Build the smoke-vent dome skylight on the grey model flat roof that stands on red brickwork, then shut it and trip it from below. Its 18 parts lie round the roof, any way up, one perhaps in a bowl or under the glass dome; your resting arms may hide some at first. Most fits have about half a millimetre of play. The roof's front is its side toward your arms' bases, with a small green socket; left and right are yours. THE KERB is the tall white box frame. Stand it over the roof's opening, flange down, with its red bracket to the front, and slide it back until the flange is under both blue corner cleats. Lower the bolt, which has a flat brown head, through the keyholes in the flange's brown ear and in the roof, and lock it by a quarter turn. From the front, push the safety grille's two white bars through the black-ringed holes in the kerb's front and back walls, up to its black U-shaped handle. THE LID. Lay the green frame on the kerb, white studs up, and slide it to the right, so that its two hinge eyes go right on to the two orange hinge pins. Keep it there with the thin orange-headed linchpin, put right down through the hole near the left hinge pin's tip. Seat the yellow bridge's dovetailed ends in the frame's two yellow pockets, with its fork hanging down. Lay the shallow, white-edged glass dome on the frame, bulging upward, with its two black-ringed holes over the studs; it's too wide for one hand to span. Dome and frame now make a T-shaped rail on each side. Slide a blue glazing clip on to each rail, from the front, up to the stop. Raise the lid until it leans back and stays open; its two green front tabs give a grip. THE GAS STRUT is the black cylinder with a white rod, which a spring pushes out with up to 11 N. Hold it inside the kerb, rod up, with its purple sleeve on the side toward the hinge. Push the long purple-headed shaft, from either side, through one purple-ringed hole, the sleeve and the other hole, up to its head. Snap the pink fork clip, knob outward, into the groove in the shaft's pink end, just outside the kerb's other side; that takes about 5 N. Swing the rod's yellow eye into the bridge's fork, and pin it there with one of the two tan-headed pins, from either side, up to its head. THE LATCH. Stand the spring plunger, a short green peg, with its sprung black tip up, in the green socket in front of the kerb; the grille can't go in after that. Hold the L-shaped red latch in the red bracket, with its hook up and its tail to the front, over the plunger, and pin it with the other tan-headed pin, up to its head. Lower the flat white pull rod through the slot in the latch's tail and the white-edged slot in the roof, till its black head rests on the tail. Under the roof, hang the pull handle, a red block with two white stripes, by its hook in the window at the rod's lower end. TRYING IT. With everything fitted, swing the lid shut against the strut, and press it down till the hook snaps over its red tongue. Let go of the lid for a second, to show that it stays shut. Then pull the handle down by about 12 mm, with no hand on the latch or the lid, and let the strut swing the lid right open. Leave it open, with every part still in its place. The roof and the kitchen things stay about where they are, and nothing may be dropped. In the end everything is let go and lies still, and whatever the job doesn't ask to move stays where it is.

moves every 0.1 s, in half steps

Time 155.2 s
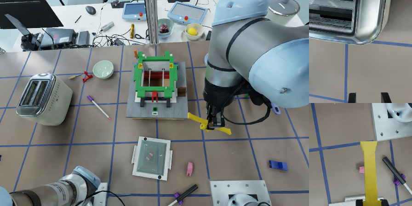C566 R537614279505594467495467406020 L317617304487596524507525403028

R425498633515376567490 L667496681513544501500
R428500632519374564490 L677496669513544501500
R428500632521374563490 L685496661513544501500
R428500632525372560490 L696496648513544501500
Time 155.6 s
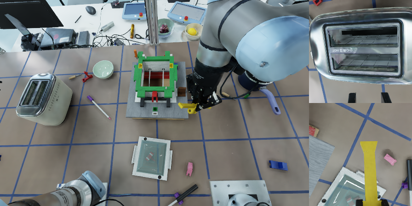C566 R528613295494596473551480416020 L338616324491595531489530405028

R429500630528372557490 L702496640513544500500
R429498628532372555490 L710496626513544500500
R430498626537374553490 L715496616512544497500
R431500625541374550490 L723496604512542497500
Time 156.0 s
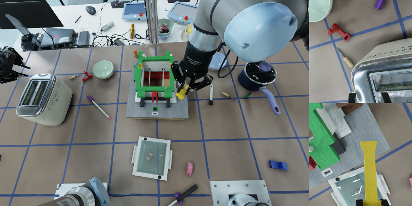C566 R519613310484597480589505454020 L363616340498593537472535411028

R434500624543374549490 L727496595512542497500
R435500622548374544490 L731494581512542497500
R435500620550374543490 L735494569512542497500
R436500618554374541490 L739494556511542496500
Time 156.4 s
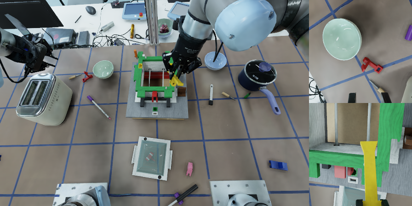C566 R512613323475596486597526500020 L387616350504591541459539418028

R437500616557374538490 L741494546511542494500
R441502614561376535490 L743496533510540493500
R441502612562376533490 L743496523510540493500
R443504608565378530490 L733496511510538493500
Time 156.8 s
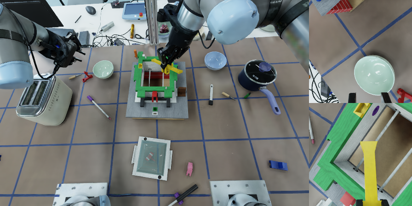C566 R503613338464593493573533561020 L419615355515589543445544429028

R444504606568378529490 L723494500510536493500
R447516599568386525490 L700494492507532494500
R451526592566394524490 L682496488507530494500
R459542578558410518490 L655496484504526495500
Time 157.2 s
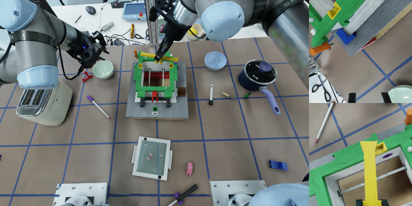C566 R497614348456590498536520591020 L441615355522587544437547438028

R467556566551426515490 L633496485504522495500
R479570545535448510490 L604498485504516497500
R487582527522468506490 L583498488504512497500
R495586515512482503490 L554498492503508499500
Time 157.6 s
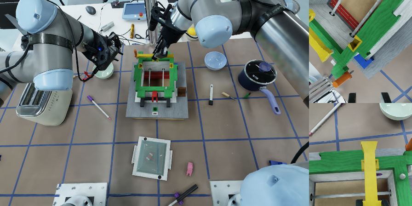C566 R493622356451587502507501600020 L457614353528586543433549445028

R499588506505492503490 L535498496
R503580504 L519498498
R504570502 L509500500
R504550502 L504500500
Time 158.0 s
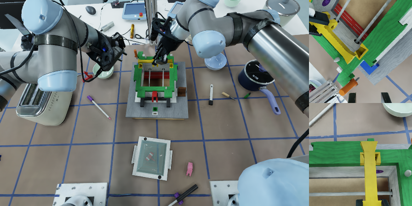C566 R492631356450586502504500600020 L460614352528586543432550446028

R504534502
R504520502
R502512501
R502508501
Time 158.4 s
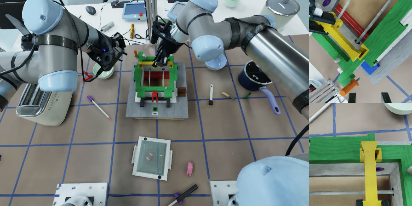C566 R492634356450586502504500600020 L461614352528586543432550446028

R503506499
R503504499
hold
hold
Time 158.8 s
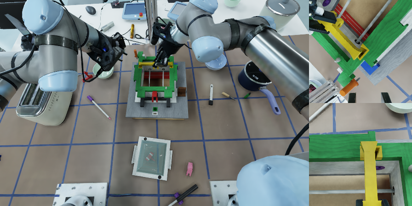C566 R493635356450586502504500600020 L461614352528586543432550446028

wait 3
R498508504499498502490
R495520506498496504490
R495520506
R497518505
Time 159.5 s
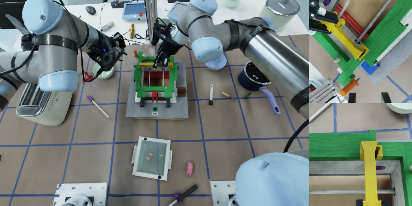C566 R492636357449586501503500600020 L461614352528586543432550446028

R498512504
R499506502
R499504502
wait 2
R500504500
R500504500
R500506500
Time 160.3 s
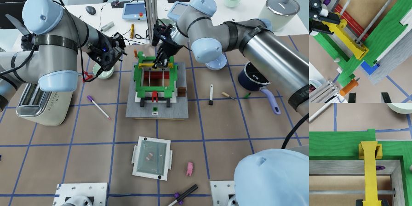C566 R492638357448586501502501600020 L461614352528586543432550446028

R500506500
R500508500
R500506500
R500508500
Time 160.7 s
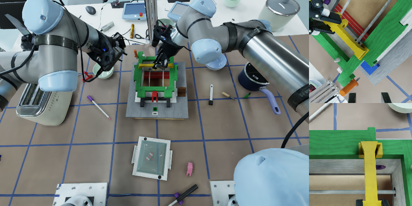C566 R492638357448586501502501600020 L461614352528586543432550446028

R502508501
R502508501
R500500500
hold
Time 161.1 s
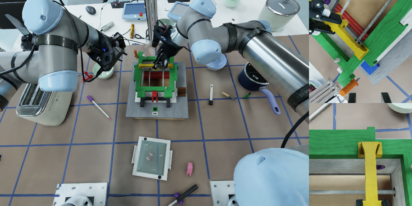C566 R492639357448585501502501600020 L461614352528586543432550446028

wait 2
R501500498
R500500500
hold
R500498500
R499496502
R501494503
R502492501
R502492501
R502492501
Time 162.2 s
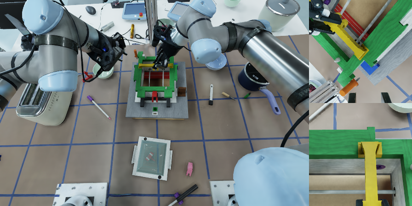C566 R492639357448586500502501600020 L461614352528586543432550446028

R502494501
R500494500
R499488502
R499480502
R499482502
R498486499
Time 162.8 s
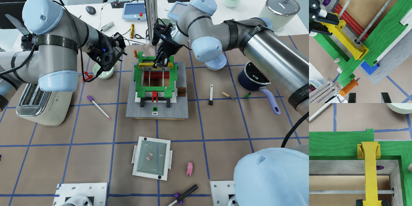C566 R492637357448586500502501600020 L461614352528586543432550446028

R498490499
R498494499
hold
hold
